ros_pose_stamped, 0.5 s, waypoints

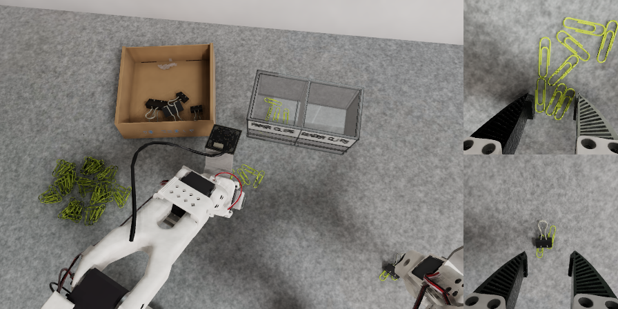R 115 -235 73, 19 -15 -97, -57 -82 2, 36. L 198 17 13, 14 -7 -99, -17 -98 5, 33. Camera 113 -19 497, 31 6 -95, 10 -99 -3
right_pose: {position: {x: 0.1148, y: -0.2354, z: 0.0729}, orientation: {x: 0.948, y: -0.294, z: 0.115, w: 0.044}}
right_gripper: {position: 0.0360}
left_pose: {position: {x: 0.1981, y: 0.0166, z: 0.0127}, orientation: {x: 0.994, y: -0.082, z: 0.073, w: 0.029}}
left_gripper: {position: 0.0333}

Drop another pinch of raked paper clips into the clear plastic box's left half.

right_pose: {position: {x: 0.1144, y: -0.2352, z: 0.0730}, orientation: {x: 0.948, y: -0.294, z: 0.113, w: 0.043}}
right_gripper: {position: 0.0364}
left_pose: {position: {x: 0.1955, y: 0.0173, z: 0.0102}, orientation: {x: 0.994, y: -0.082, z: 0.073, w: 0.029}}
left_gripper: {position: 0.0183}
